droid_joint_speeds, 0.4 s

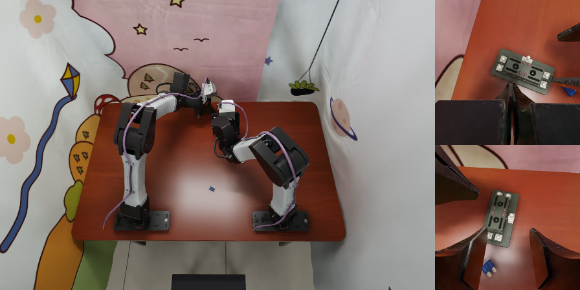R joints 38 103 41 37 34 13, 393 -56 63, 93 1 -36, 3 -100 4, 54. L joints -16 125 85 -10 51 42, 450 -4 62, 17 -86 -48, -98 -20 2, 0. Camera -179 -43 970, 46 2 -89, 1 -100 -2

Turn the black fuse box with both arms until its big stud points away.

[0.03, 0.03, 0.03, 0.01, 0.03, 0.04, 0.38, 0.01, 0.08, 0.16, -0.08, 0.02, 0.07, 0.99]
